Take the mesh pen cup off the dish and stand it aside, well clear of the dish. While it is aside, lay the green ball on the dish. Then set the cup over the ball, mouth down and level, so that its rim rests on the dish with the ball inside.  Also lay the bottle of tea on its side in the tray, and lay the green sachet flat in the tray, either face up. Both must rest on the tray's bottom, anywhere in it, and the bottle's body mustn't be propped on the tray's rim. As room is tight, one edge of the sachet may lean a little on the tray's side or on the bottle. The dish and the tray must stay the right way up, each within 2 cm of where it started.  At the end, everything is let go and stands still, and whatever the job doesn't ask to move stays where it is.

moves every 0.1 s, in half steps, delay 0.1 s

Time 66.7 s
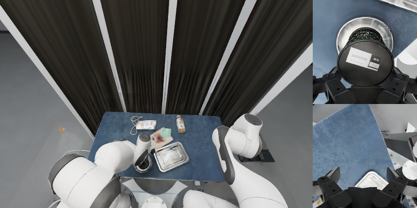C550 R603705335500600502453502412085e557624224 L474766334486598488560499420079e450615273

L494502498500500502506
L494502498500500500506
L496502496
L498502496
hold
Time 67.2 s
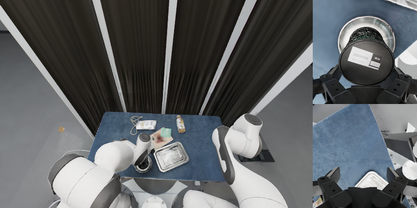C550 R603705335500600502453502412085e557624224 L473766334485598488560500420085e450615273

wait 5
L494488494
L485476489
L488442493
L492408498
L515414521498492492494
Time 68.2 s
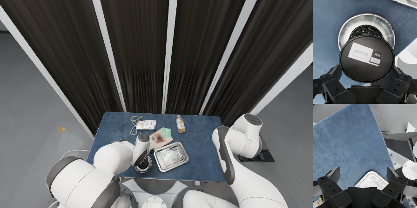C550 R603705335500600502453502412085e557624224 L472764333486598488561499421085e450615271

L540432544497482484494
L544458544495482482500
L554484550489480480494
L563500555485480479494
L571508565483478477495
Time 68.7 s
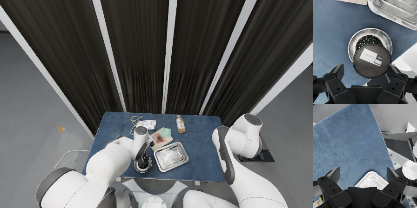C550 R603705335501600502453502412085e557624224 L476755341494599490569496427075e448615265

L578514575483476475494
L580516580485474475494
L580518584485474475494
L580518586487474473493
L578518589489472472493
